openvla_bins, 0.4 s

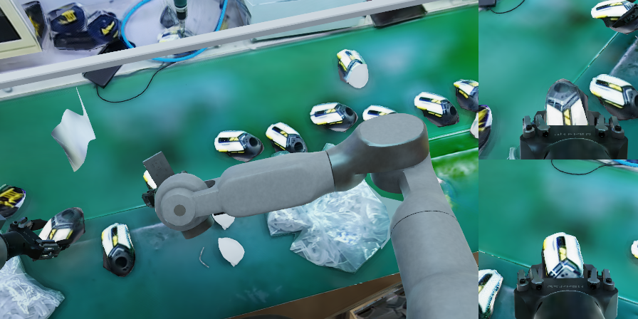R -175 61 1003, -26 -4 96, 85 -49 21, 66. L -405 163 970, 29 -2 96, 81 54 -24, 65. Camera 1018, 0 -41 -91

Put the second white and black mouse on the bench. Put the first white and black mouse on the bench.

131 179 109 129 136 146 61 127 146 122 128 88 39 61
